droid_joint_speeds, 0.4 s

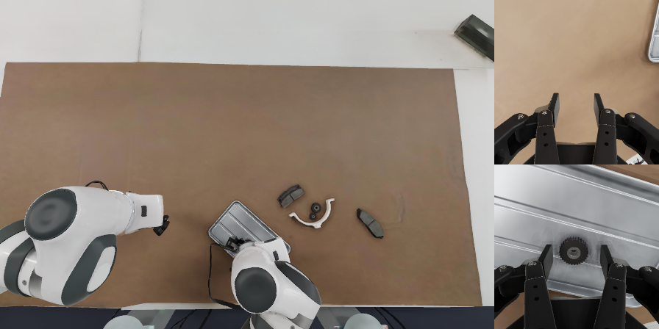R joints 23 8 27 -136 -6 144 82, 315 -11 21, 0 1 -100, -43 -90 0, 55. L joints -23 -10 0 -141 -7 130 26, 420 248 99, -7 -7 -99, -65 -76 10, 45. Camera 472 11 764, 13 -2 -99, 1 -100 2

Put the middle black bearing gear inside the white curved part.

[0.00, 0.00, 0.00, 0.00, 0.00, 0.00, 0.00, 0.39, 0.00, 0.00, 0.00, 0.00, 0.00, 0.00, 0.00, 0.50]
